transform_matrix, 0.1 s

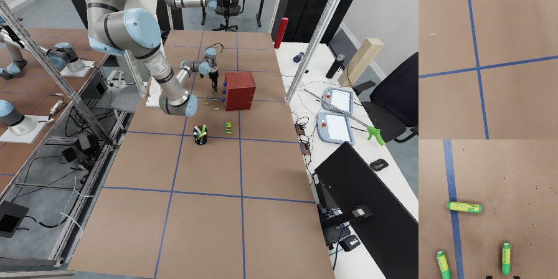R 408 52 53, 17 -1 -99, 6 100 0, 27. L 479 746 289, 12 2 -99, -17 -99 -4, 88. Camera 431 -1133 1009, -4 58 -82, 100 6 0
right matrix: -0.984 0.065 0.165 0.408 0.064 0.998 -0.013 0.052 -0.166 -0.002 -0.986 0.053; gripper: 0.027
left matrix: 0.978 -0.166 0.125 0.479 -0.170 -0.985 0.023 0.746 0.119 -0.044 -0.992 0.289; gripper: 0.088

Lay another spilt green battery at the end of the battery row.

right matrix: -0.984 0.065 0.167 0.408 0.064 0.998 -0.010 0.060 -0.167 0.001 -0.986 0.054; gripper: 0.026
